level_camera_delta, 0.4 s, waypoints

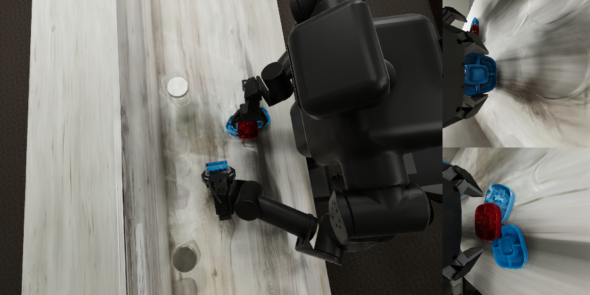R 119 990 274, 3 91 -42, 100 0 6, 107. L -10 985 94, -9 82 56, -99 0 -15, 90. Camera 1024, 0 98 19, 100 0 0

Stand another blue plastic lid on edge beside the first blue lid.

R500513493500500500472 L500503499501500500517
